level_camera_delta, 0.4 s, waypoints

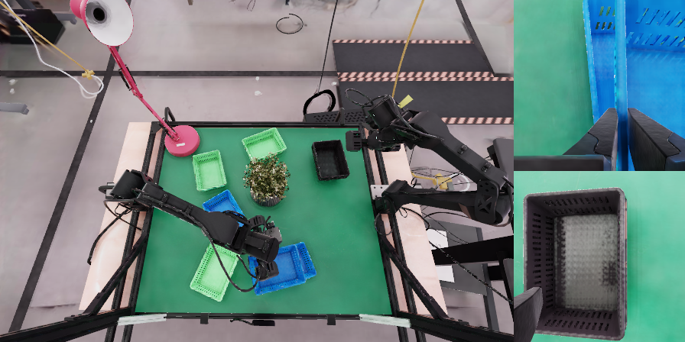R 338 732 406, -23 92 31, 97 21 9, 78. L 36 790 74, 53 85 -8, 22 -22 -95, 5. Camera 922, -1 92 40, 100 1 0

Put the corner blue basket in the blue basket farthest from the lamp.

R500500500500500500501 L536513508499489500495
